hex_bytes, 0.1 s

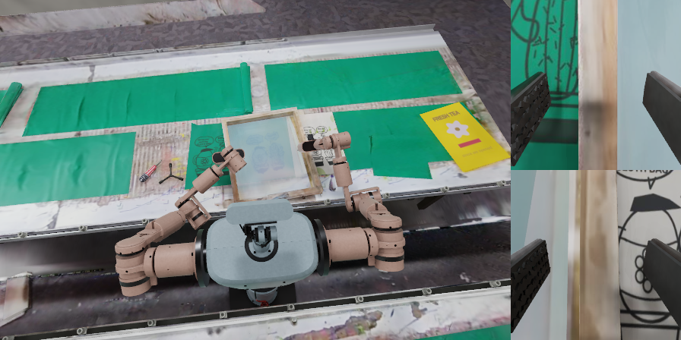R 248 1289 817, -10 86 49, 98 1 18, 67. L -162 1291 736, -7 92 38, 98 0 18, 67. Camera 1342, -2 88 47, 100 2 0

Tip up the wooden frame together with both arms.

7E88008338008008002BD8147FB8298008008002C1
